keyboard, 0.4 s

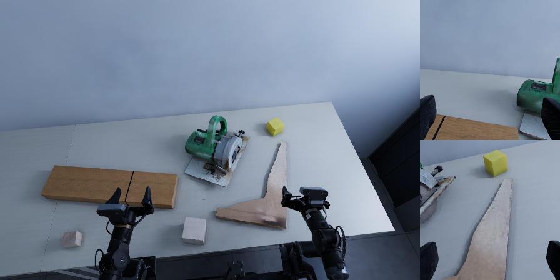R 309 873 352, -7 48 87, 99 15 -1, 100. L -270 796 321, 4 11 99, 99 -14 -2, 100. Camera 1053, -1 83 55, 100 2 0

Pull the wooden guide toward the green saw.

R> a14 f24 w21 k16 e1 j1
